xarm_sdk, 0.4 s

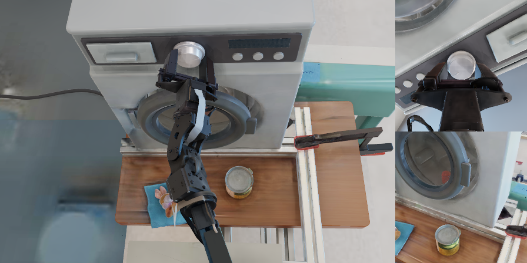R 343 75 426, 100 2 0, -1 87 49, 46. Camera 0 -1 923, 41 10 -91, 5 -99 -9
arm.set_servo_cartesian([343.0, 74.8, 426.4, 90.6, 60.9, 91.5])
arm.set_gripper_position(800)

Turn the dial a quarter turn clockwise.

arm.set_servo_cartesian([343.7, 73.9, 426.3, 90.1, 43.9, 90.6])
arm.set_gripper_position(850)
